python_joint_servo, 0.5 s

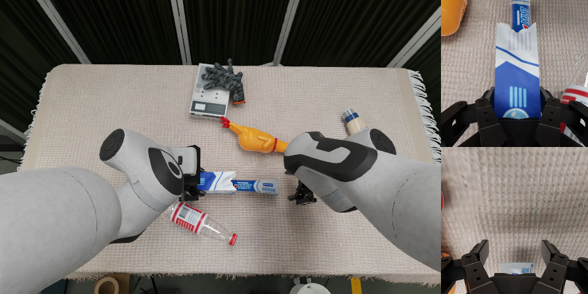R joints 1 14 -1 -145 41 150 6, 436 -215 44, -3 32 -95, -100 -4 2, 69. L joints -9 11 -12 -145 -63 154 79, 424 52 74, 2 -46 -89, -100 -6 1, 52. Camera 229 -6 844, 37 1 -93, 4 -100 1
right.servo_j([0.023, 0.240, -0.011, -2.525, 0.710, 2.626, 0.110])
right.gripper.move(0.069)
left.servo_j([-0.153, 0.189, -0.204, -2.534, -1.094, 2.682, 1.381])
left.gripper.move(0.052)

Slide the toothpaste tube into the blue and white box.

right.servo_j([-0.019, 0.261, 0.036, -2.508, 0.824, 2.597, -0.003])
right.gripper.move(0.000)
left.servo_j([-0.153, 0.188, -0.205, -2.534, -1.094, 2.682, 1.381])
left.gripper.move(0.012)
